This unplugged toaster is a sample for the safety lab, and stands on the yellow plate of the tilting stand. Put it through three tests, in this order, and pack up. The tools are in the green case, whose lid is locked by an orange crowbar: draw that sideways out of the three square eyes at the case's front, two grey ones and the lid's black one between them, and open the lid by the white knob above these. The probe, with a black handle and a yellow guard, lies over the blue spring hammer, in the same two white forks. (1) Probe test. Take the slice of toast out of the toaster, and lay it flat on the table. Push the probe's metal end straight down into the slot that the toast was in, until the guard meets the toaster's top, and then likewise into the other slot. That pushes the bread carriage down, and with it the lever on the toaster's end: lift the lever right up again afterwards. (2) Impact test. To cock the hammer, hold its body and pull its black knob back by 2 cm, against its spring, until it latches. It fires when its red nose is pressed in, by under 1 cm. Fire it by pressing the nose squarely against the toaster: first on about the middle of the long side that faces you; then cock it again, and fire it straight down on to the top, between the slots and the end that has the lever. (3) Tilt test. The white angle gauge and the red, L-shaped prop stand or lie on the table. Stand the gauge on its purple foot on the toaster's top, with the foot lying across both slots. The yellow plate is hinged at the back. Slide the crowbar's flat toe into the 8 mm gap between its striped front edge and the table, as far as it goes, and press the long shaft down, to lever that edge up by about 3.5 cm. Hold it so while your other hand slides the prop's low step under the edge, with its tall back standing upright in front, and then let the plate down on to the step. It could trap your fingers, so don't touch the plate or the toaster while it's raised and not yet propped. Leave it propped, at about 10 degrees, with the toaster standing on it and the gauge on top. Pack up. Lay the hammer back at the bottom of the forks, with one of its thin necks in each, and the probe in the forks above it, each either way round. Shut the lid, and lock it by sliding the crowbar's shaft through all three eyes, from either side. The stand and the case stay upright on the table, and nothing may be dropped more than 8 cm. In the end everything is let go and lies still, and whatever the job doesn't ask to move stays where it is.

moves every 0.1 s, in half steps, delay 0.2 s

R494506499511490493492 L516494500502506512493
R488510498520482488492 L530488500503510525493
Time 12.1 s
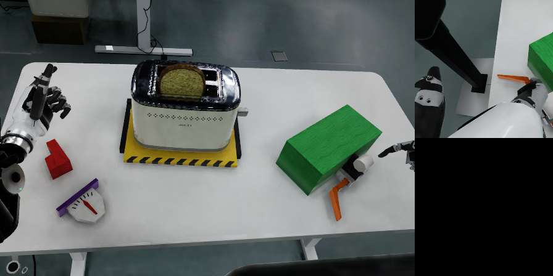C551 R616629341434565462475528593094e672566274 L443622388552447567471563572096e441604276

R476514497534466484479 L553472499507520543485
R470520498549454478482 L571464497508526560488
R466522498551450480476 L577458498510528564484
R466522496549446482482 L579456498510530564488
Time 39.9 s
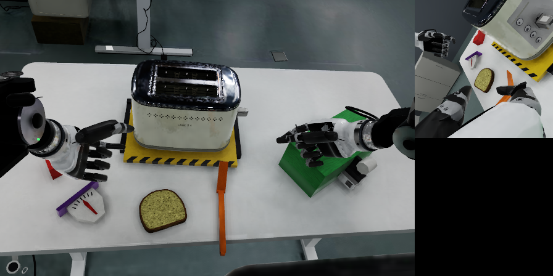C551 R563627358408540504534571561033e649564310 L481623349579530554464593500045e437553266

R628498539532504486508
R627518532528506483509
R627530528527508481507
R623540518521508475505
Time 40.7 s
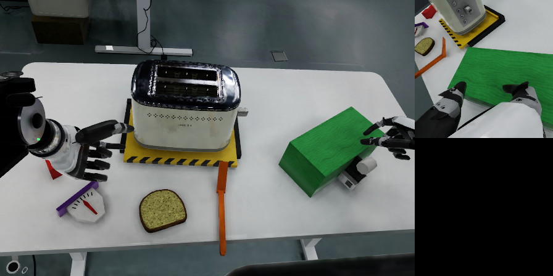C551 R613636365431568524554528579045e665560290 L481623349579530554464593500045e437553266

R518506466490496470500
R504500484496496485500
hold
hold
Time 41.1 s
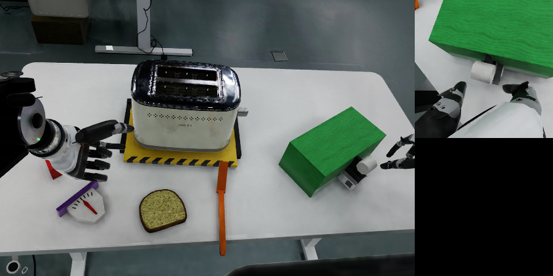C551 R620639358449584518559519578045e666558288 L481623349579530554464593500045e437553266

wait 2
R494508501
R490516503
R481532504
R475544505
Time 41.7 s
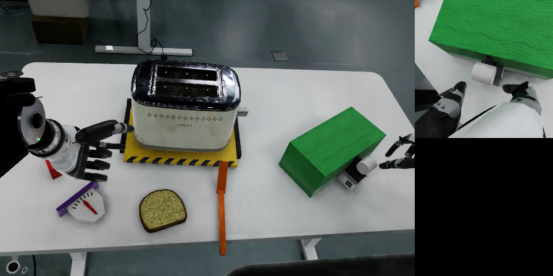C551 R619640359449584519559518579045e664558291 L481623349579530554464593500045e437553266

R478540501
R484530500e475500535
R488514502498500500485e479490525
R482492514502498500485
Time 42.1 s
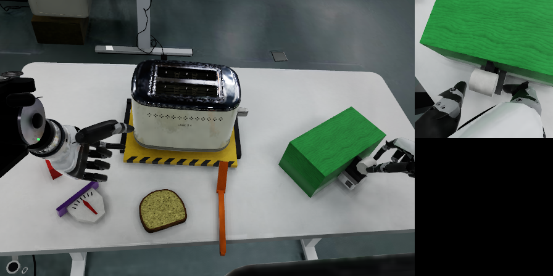C551 R616648359450585518560519578045e661560297 L481623349579530554464593500045e437553266

R491492509500500500487
R498498504500500500493
R498498504502500500495
R498498502502500500495
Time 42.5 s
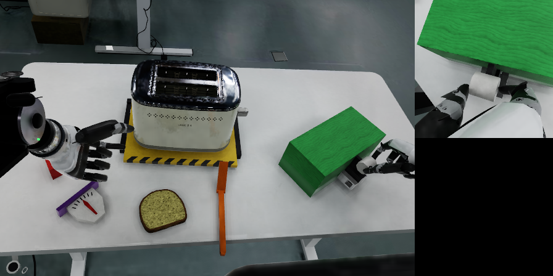C551 R614648360450585517559519578035e659559300 L481623349579530554464593500045e437553266

R500498502500500500495
R497490506500500500505
R495480507
R488462517
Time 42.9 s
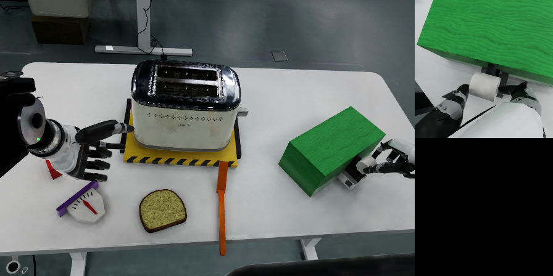C551 R614647361450585517559519578035e659558300 L481623349579530554464593500045e437553266

R483450522
R480446528505500505500e484464500
R478448529507498505500e480462501
R471444539510498503500
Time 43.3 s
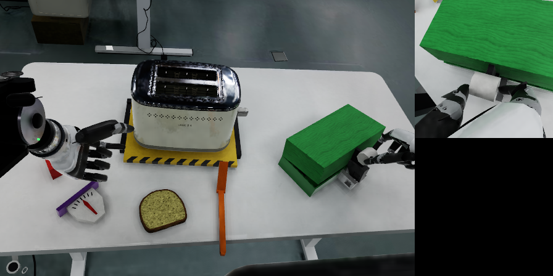C551 R612641363449584517560520577035e658555299 L481623349579530554464593500045e437553266

R471450539509498505500
R473460537507498505500
R473464535507500505500e474476513
R471470537509500505500e467476518
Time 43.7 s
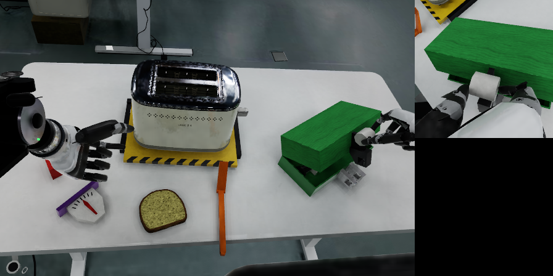C551 R607631371446582522559518579035e654550300 L481623349579530554464593500045e437553266

R464466542509498505500
R464472542507498505500
R466478542507498505500
R466484542508498503500e462490525
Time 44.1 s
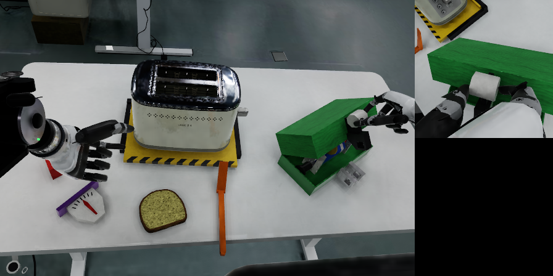C551 R602625378443578526559516579035e649548304 L481623349579530554464593500045e437553266

R466488544506498503500e456490527
R464492544
R466498544502500500500
R466502544
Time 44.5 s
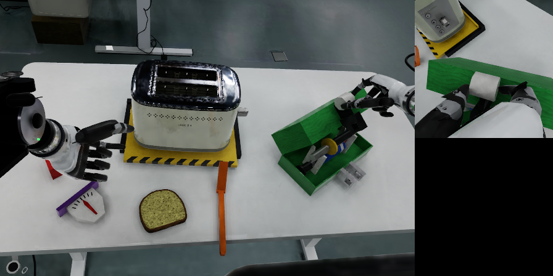C551 R595622387441576528558514580035e642547309 L481623349579530554464593500045e437553266

R466506542
R468512542
R468516542e446510527
R469520540498500498500e442512527
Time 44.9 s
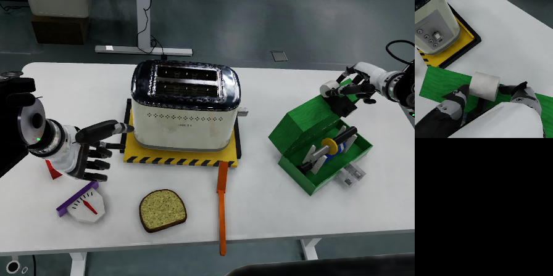C551 R588623396441575529558514580035e634550314 L481623349579530554464593500045e437553266

R467522538
R474520529496498498500
R481518520
R491510509498500500514
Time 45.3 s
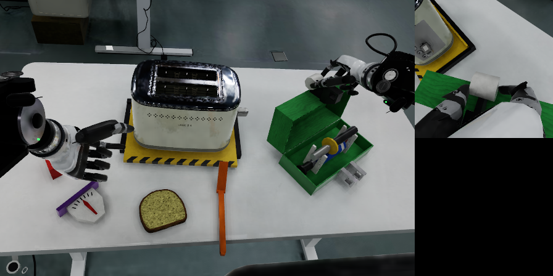C551 R583626404442577528558514581035e625552319 L481623349579530554464593500045e437553266

R496504501498500500506e486498502
Re490494501
R496500498
hold
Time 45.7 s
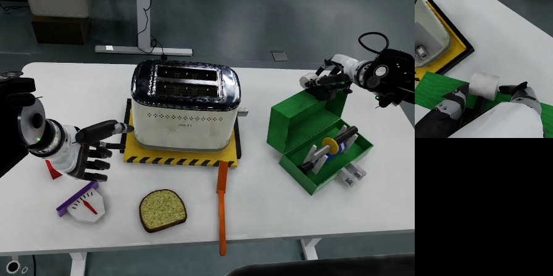C551 R582628406442577527558514580036e622554320 L481623349579530554464593500045e437553266

hold
R502506496500500500513
R505508493500500500513
R503508492498500500507
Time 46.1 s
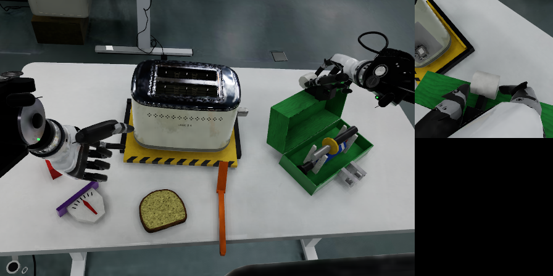C551 R582627406442577528558514580039e622553320 L481623349579530554464593500045e437553266

R503508492
R503508494
R503508494
R503508494
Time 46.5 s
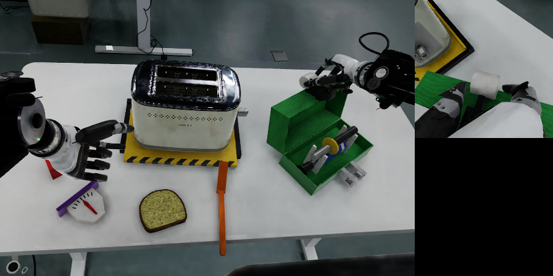C551 R582627405442577528558514581044e623552319 L481623349579530554464593500045e437553266

R503508494
R501508494
R501508494
R509492493
R515474492
R522444489501486494500
R526422485504474488500
R537432479512458483496
R544452471517442480500
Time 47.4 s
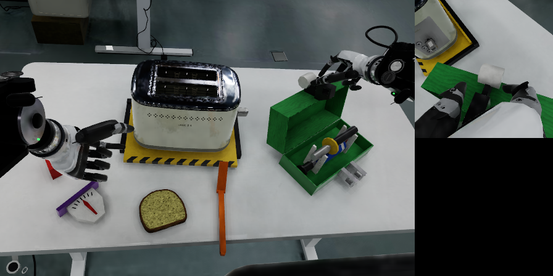C551 R585619402444580520549512586044e628548315 L481623349579530554464593500045e437553266

R567486464519442480495
R583502468524444483500
R591536467523448477495
R592560472524450473500
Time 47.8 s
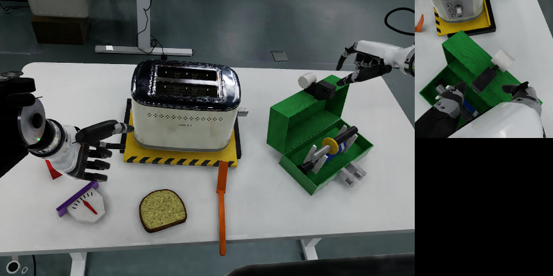C551 R596615395452587509505492600042e639544309 L481623349579530554464593500045e437553266

R572576477513452465500
R555586481506454456500
R518580486498452453500
R499576490492454451500
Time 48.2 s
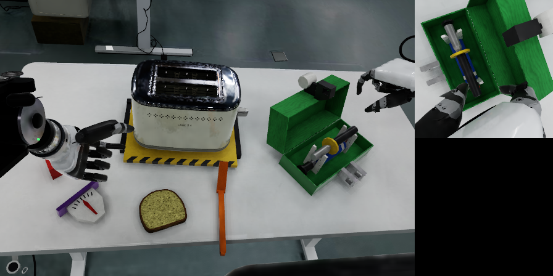C551 R611629390474596506464484592039e643550309 L481623349579530554464593500045e437553266

R487554494493466461500
R482536496491476473500e469518522
R488518498496488487500e491512511
R500508500
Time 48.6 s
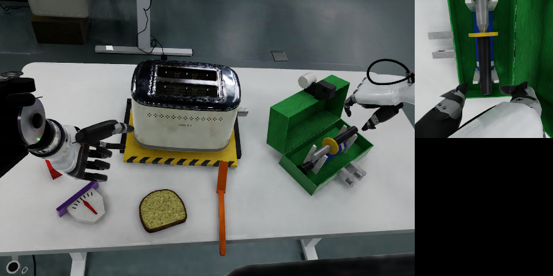C551 R610640388502600497439504579039e636553315 L481623349579530554464593500045e437553266

R504504499
hold
hold
R502510500
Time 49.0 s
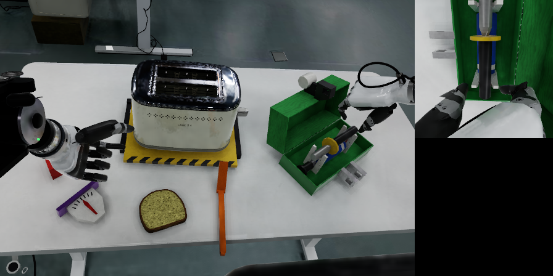C551 R610641388503600497438504579039e635555316 L481623349579530554464593500045e437553266

R502520500
R502538500
R500552500
R498546498
R496534498
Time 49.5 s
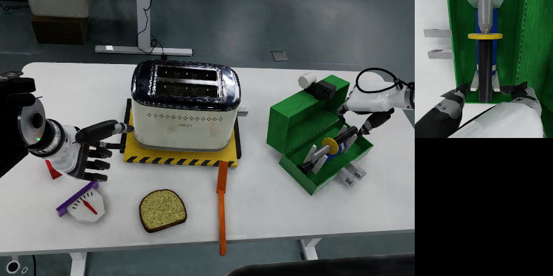C551 R611648388503600497439504579039e635558318 L481623349579530554464593500045e437553266

R492520497498500500485
R489512495498500500485
R490504497500500500474
R494502499500500500479
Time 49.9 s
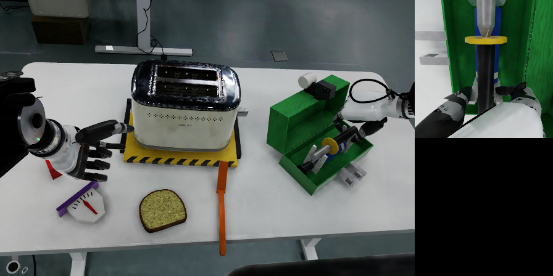C551 R610652388504600496439505579023e634561319 L481623349579530554464593500045e437553266

R498500500500500500485e508504497
R498500500500500500485e508504497
R502502498500502502485
R500490500
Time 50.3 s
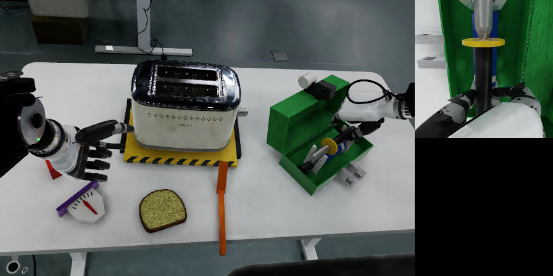C551 R609653387504600496439505579018e634561319 L481623349579530554464593500045e437553266

R500478500
R500454502
R500438502
R499444506
